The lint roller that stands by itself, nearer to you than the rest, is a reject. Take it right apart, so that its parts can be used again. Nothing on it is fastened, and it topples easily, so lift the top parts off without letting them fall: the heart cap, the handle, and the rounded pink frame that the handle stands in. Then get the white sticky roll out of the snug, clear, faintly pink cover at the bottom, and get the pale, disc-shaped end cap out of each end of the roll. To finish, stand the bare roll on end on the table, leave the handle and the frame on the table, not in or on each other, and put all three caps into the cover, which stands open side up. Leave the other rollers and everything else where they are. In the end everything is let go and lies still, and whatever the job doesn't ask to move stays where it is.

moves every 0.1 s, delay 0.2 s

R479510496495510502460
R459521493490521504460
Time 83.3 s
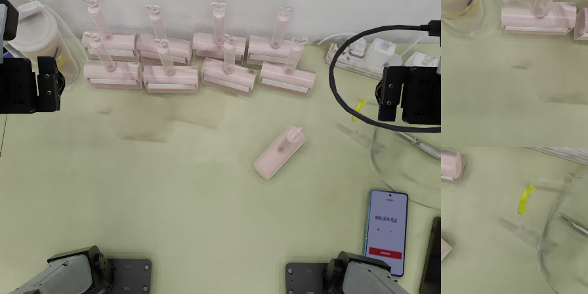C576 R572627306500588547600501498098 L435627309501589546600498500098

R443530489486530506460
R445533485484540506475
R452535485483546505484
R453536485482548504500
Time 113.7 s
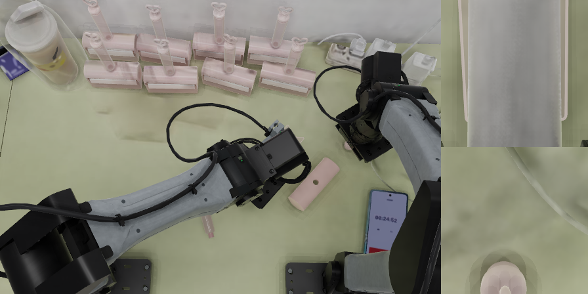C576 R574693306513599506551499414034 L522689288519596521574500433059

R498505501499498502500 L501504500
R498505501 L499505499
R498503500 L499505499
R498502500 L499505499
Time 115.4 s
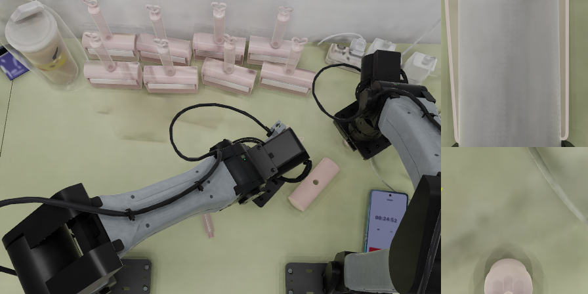C576 R573694308511599508552501415003 L523691289519596521573500432041

R501501497 L502484502489500510500
R501501497 L502476502487500512500
R501501497 L497472497488500512500
R501501497 L487479489490501510500
R501501498 L484485486492501509500
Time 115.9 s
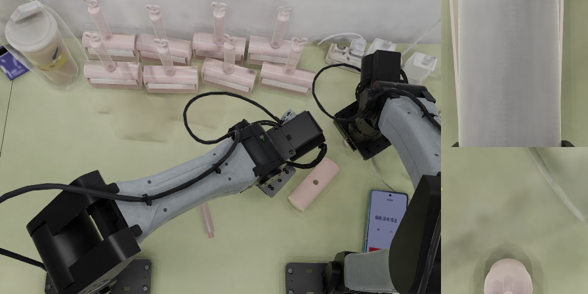C576 R573694308511599508552501415003 L526687292514598514573500432041

R501501498 L485487488499500502500
R501501498 L490482492507500495500
R501501498 L500480501514500488500
R501501498 L511476512519500483500
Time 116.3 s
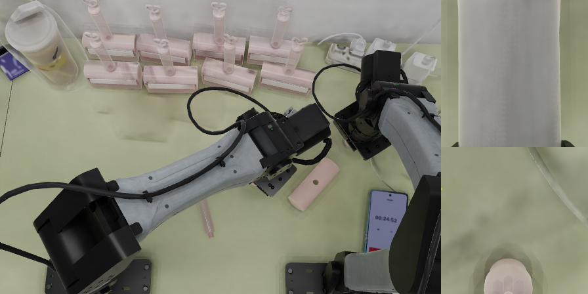C576 R573694308511599508552501415003 L523684289507599508573500432041

R501501498 L528481527521499480500
R501501498 L537489536521499480500
R501494498 L541494541518499483500
R501488498 L543496542516500486500
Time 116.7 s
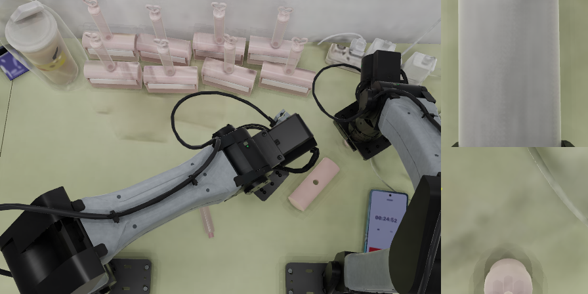C576 R573694308511599508552501415003 L524682291519596521573500432041

R501479498 L536498538516500487500
R501470499 L530493533517499485500
R500461502 L522485524521499481500
R501454509504500499498 L515484516522499480500
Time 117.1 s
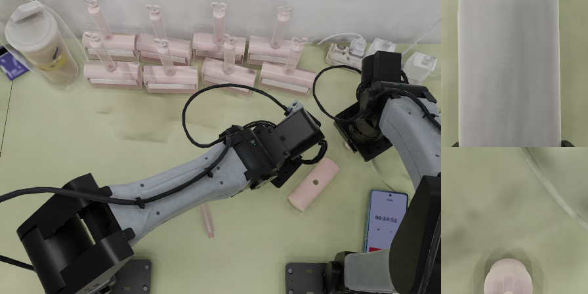C576 R573694306510599505552498415003 L533685300530590532573500431041

R500453508504500499498 L511479512524499478500
R500455505503500499498 L513471512526499476500
R500465503 L514472511526499475500
R500474502503500499498 L515473510526499475500
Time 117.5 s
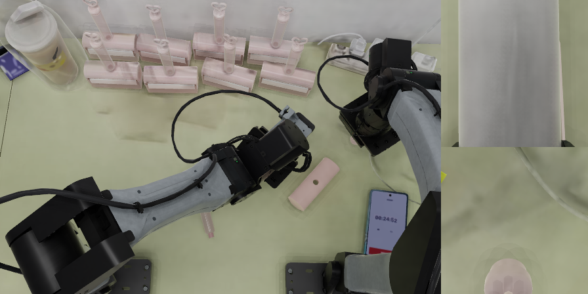C576 R573685307510599504552498415003 L534688302542579545573501432041

R500481503503500499498 L514477510522499478500
R500483505504500499498 L512481509519499482500
R500483507505500499498 L512481508514499487500
R500483508506500499498 L511482507510499490500
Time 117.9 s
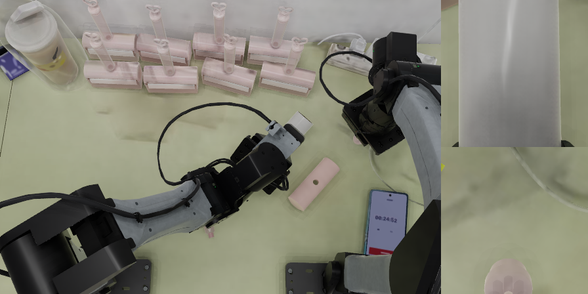C576 R573682306510599502552497415003 L534688303554561558573501431041

R501485508505500499498 L509482505507499493500
R501490505504500499498 L507484504505499494500
R501496502 L506487503504499496500
L505489502504500496500
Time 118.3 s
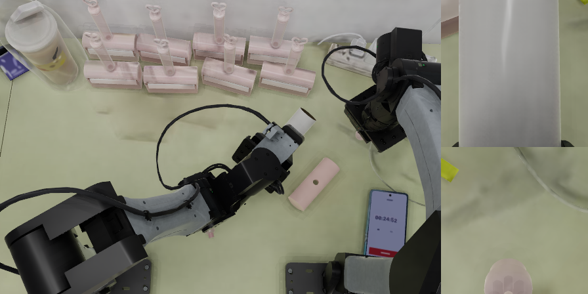C576 R573678307511599506552500415003 L536687304558553562573501432040

L505490502503500497500
L503492501502500498500
L502496500
L501497500
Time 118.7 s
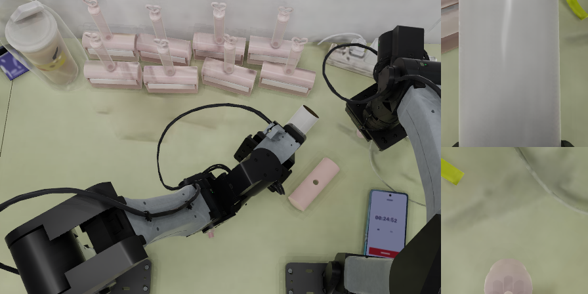C576 R573677308511599507552500415003 L537685305559550564573501432040

L501497501
L501497501
L501497501
L501497501
L501497501
L501497501
L501497500
L501497500
L501498500
L501498500
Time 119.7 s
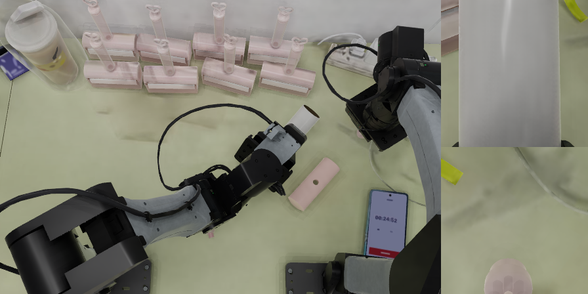C576 R573677307511599507552500415003 L537684305559550564573501432040

hold
hold
hold
hold
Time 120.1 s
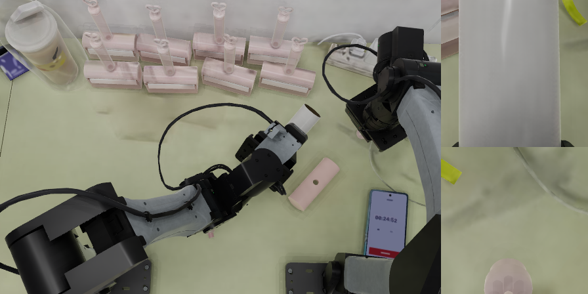C576 R573677307511599507552500415003 L537684305559549564573501432040

L492486496496499500504
L485473492492497500500
L473466491477493501500
L465469491464489502500
L454487491450484505500
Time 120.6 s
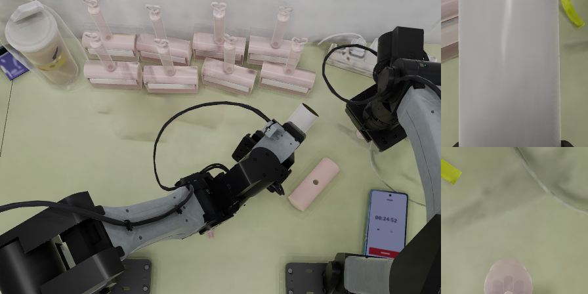C576 R573677307511599507552500415003 L535677303559551563574498433040

L446508485440482508500
L444524477433480508500
L445527471431478505500
L450528469431475502500
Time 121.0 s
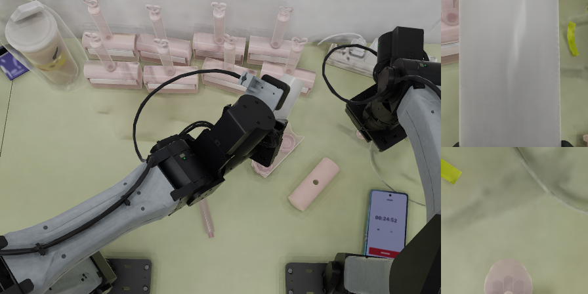C576 R573677307511599507552500415003 L526660308553568551582472451040

L454528467432474499500
L458527467434472496500
L462522468436470494500
R499500500 L467519471438468491500
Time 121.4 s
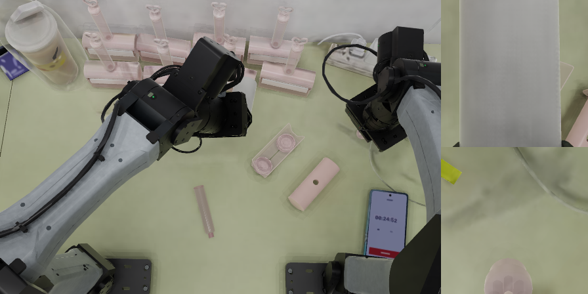C576 R573677307511599507552500415003 L510662307546587519589454496040

L470517474439467489500
R491500498499498500498 L472516476440466487500
R482500496500497500498 L474515477441465486500
R464500492500493500498 L477516477443465485500
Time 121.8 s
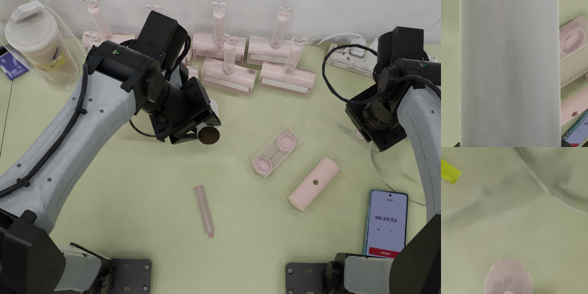C576 R573677307511599507552500415003 L497667304553584490576457549039

R452500488500492500498 L479517476444466484500
R445500486500492500498 L486519478453473486500
R445501484499493500498 L492519481462479488500
R446501483499494500498 L500518483473487491500
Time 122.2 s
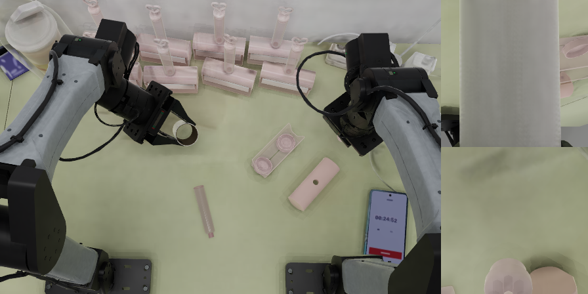C576 R561677305510599509561501421003 L487672303570568478547479585039

R447501482499494499498 L503519486480492494500
R447501482499495499498 L504519489485495495500
R447501483499495499498 L503520490487496496500
R466501489 L502515489487497497500
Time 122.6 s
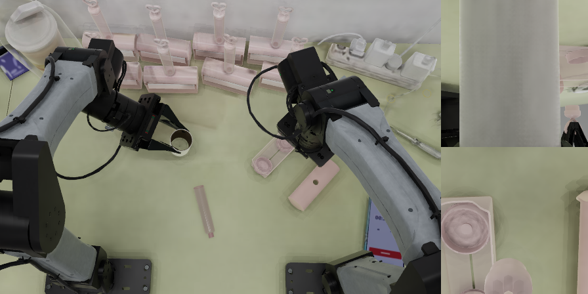C576 R542677300509599510571501430003 L486677301576560475536492593039

R484501497 L502510489488497497500
R498500502499504499498 L502506489488497497500
R501499503499504499498 L502505488487497497500
R501499503499503499498 L502505487487497497500
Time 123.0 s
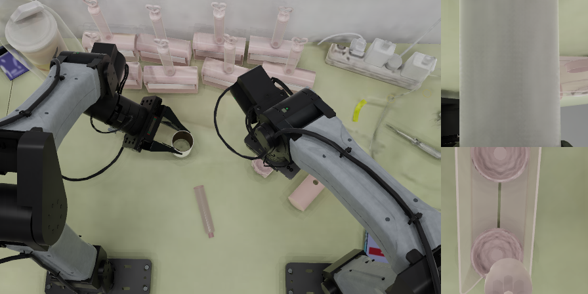C576 R530678296508599511575501434003 L486680301577559476536491593039

R500499503 L501505487487497497500
R500500502 L501504488488497498500
L500501491491498499500
L500498494494498499500
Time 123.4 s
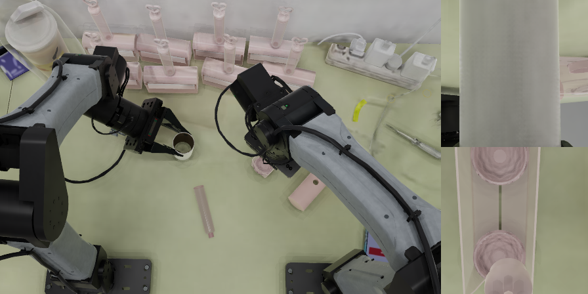C576 R530678296508599510574501432003 L487681300578557474535495594039

L500499496496499500500
L500500498
hold
hold
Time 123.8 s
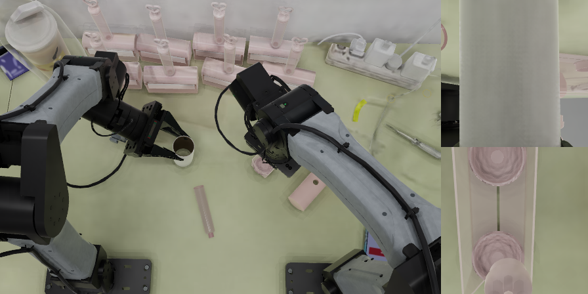C576 R530678296509599510573500432003 L487681298579554472533501594039

hold
hold
R501510506 L500500500501501500527
R503521512 L500500500501501500527
R502529513 L498498501501501500516
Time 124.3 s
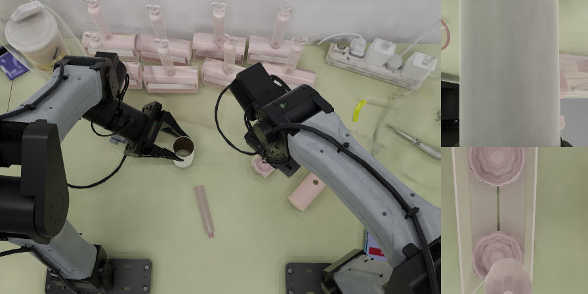C576 R531678296509599509573500432003 L487681298579554471533502594044

R501534510 L497496502
R499533505501497501498 L492488504
R498531504502497501498 L487480507
R497526504502497501498 L482472508
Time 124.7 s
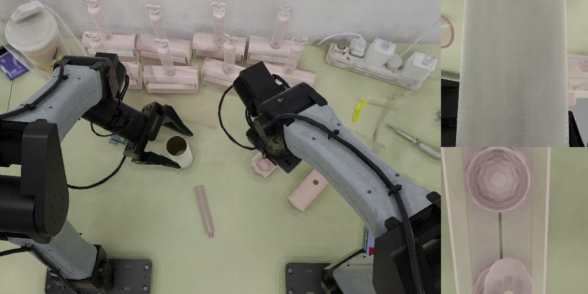C576 R532686299511599507572498430003 L486681297579554471533503594065

R497523503502497501498 L479469506
R497515503502498501498 L478468503
R498510501502498501498 L478468500500503502500
R499506501 L485478496499503502500
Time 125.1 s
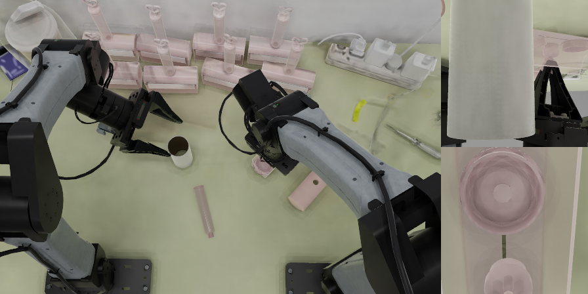C576 R532693300510599508572498431003 L481673302581553474531500595065

R500506499 L491489494499503502500
R500505498 L496496493499504502500
R500505497 L497499495500503502500
R500504497 L497499498501503502500
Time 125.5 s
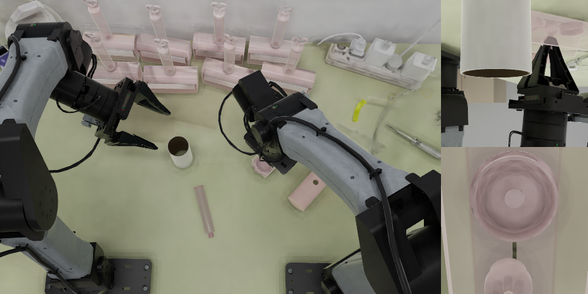C576 R531694301509599510572500431003 L477666302581553473531501595065

R501503497 L497500499501502502500
R502503497 L498500500
R502503497
R501503497
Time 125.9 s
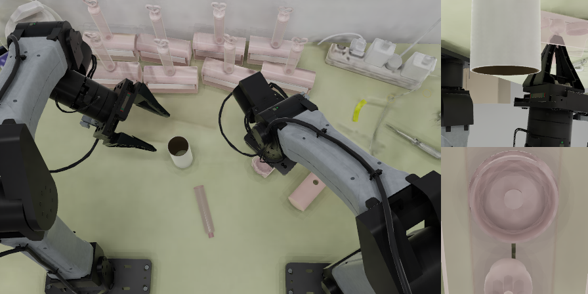C576 R531694301509599510573500431003 L477666302580554472532502595065

R501503497
R501503497
R502503497
R502503497
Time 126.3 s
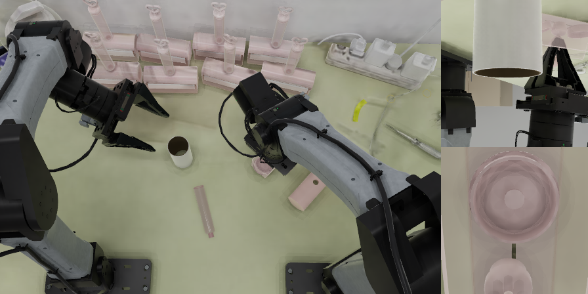C576 R531694301509599510573500432003 L477666302579554471533502594065

R502503497
R502502497498500499514
R502501497498500499513
R501491497498500499511
R499478500
R499458503
R499441506
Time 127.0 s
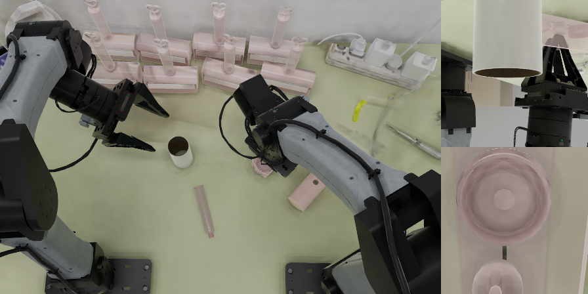C576 R532695299510599508573498432015 L477666302579554471533502594065

R502423509503500502500
R507415506
R509437500
R509464493
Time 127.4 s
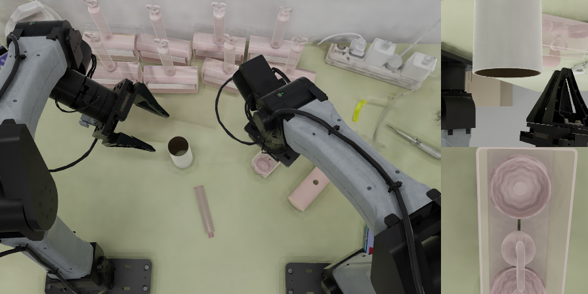C576 R531680303509599511574501432015 L477666302579554471533502594065

R507486487496500498500
R504490491497500499500
R502490496
R501490499
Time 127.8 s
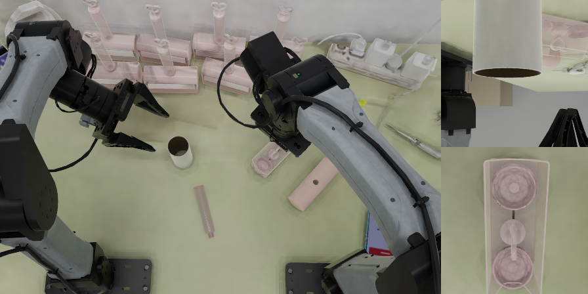C576 R533670303510599510574499432015 L477666302579554471533502594065

R499490501
R498491502
R499493502
R499496501
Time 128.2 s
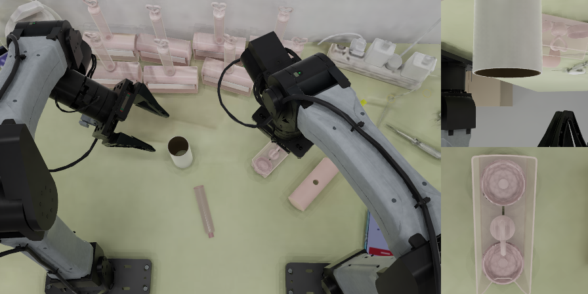C576 R533669302511599508574498432015 L477666302579554471533502594065

R499498501
hold
hold
hold
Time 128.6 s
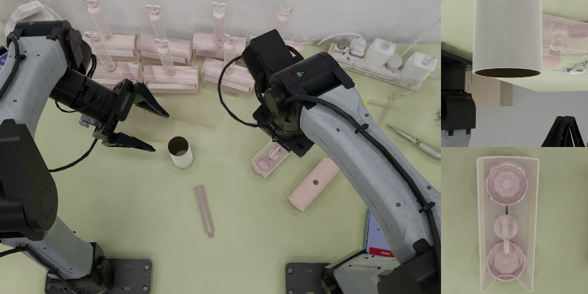C576 R533667302510599509574499432015 L477666302579554471533502594065

hold
hold
hold
hold
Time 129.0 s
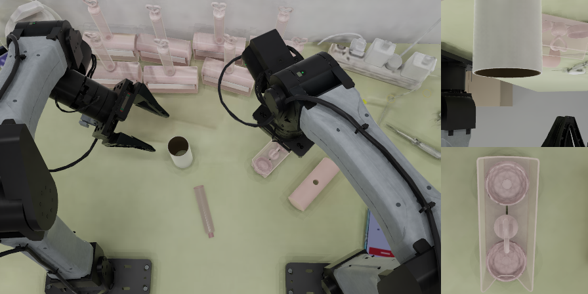C576 R533667302510599509574499432015 L477666302579554471533502594065

hold
hold
hold
hold
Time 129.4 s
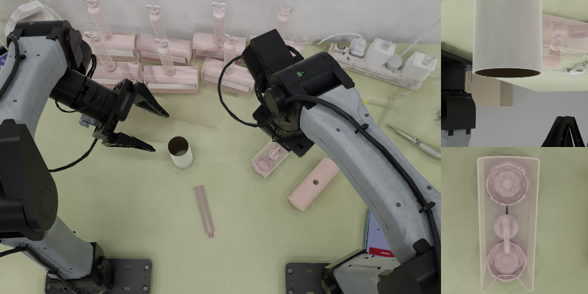C576 R533667302510599509574499432015 L477666302579554471533502594065

hold
hold
hold
hold
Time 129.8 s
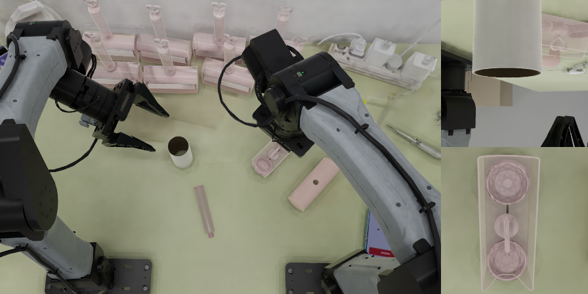C576 R533667302510599509574499432015 L477666302579554471533502594065

done
